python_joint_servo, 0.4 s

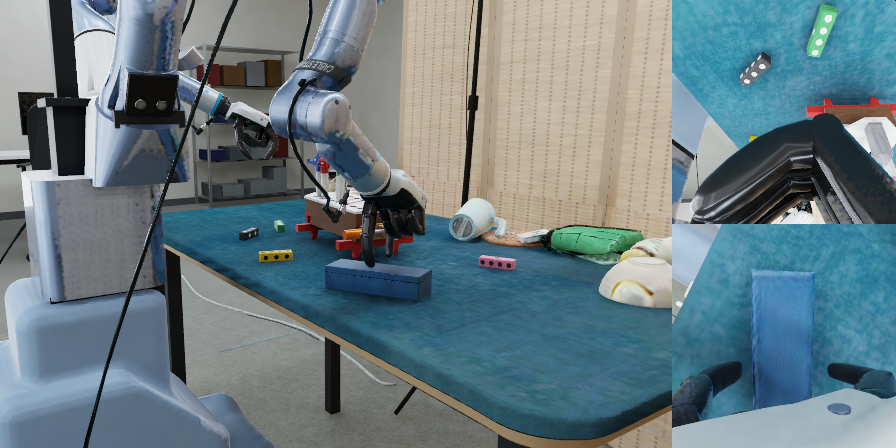R joints 54 -79 -43 -101 -62 87 -14, 299 -272 56, -13 22 -97, 86 51 0, 68, tips -9 83 130, -22 138 146, -25 79 89, -39 79 74, -58 82 68. L joints -24 -47 -18 -114 71 37 3, 357 275 176, -9 -57 -82, 99 -17 0, 32, tips 4 94 123, 24 121 144, 24 77 86, 39 75 74, 56 75 66. Camera -234 -966 266, 54 82 -18, 84 -55 0
right.servo_j([0.950, -1.371, -0.746, -1.756, -1.087, 1.510, -0.245])
right.gripper.move(0.068)
right.move_thumb(-0.009, 0.083, 0.130)
right.move_index(-0.022, 0.138, 0.146)
right.move_middle(-0.025, 0.079, 0.089)
right.move_ring(-0.039, 0.079, 0.074)
right.move_little(-0.058, 0.082, 0.068)
left.servo_j([-0.412, -0.815, -0.308, -1.985, 1.231, 0.644, 0.052])
left.gripper.move(0.032)
left.move_thumb(0.004, 0.094, 0.123)
left.move_index(0.024, 0.121, 0.144)
left.move_middle(0.024, 0.077, 0.086)
left.move_ring(0.039, 0.075, 0.074)
left.move_little(0.056, 0.075, 0.066)

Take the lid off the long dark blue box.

right.servo_j([0.925, -1.424, -0.731, -1.689, -1.071, 1.495, -0.240])
right.gripper.move(0.070)
right.move_index(-0.022, 0.137, 0.146)
left.gripper.move(0.039)
left.move_thumb(0.004, 0.095, 0.122)
